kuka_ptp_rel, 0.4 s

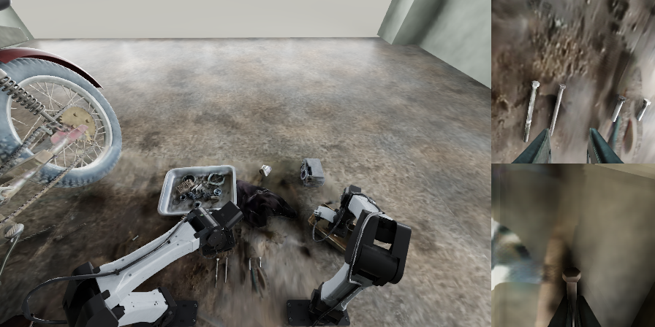R joints -26 103 63 -50 0 -83, 274 -385 17, 0 0 -100, 84 -54 0, 6. L joints -47 79 64 -67 -1 -62, 178 68 128, 12 -9 -99, 25 -96 11, 25. Camera -46 -13 825, 66 0 -75, 0 -100 0

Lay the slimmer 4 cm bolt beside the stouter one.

R: PTP_REL {A1 0.11, A2 -6.72, A3 -0.31, A4 0.25, A5 0.18, A6 0.15}
R: GRIP(0.0)
L: PTP_REL {A1 12.78, A2 -4.26, A3 -2.92, A4 -2.40, A5 0.21, A6 -3.58}
L: GRIP(24.9)
